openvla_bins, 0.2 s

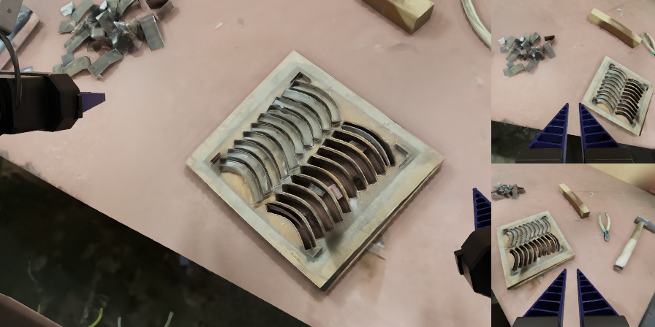R 232 27 510, -7 -48 87, 93 -34 -11, 19. L -176 -78 613, 45 -22 87, 89 11 -44, 19. Camera 698, -20 -32 -93

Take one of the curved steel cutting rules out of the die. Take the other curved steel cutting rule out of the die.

110 110 165 114 118 92 44 162 149 133 83 119 99 43
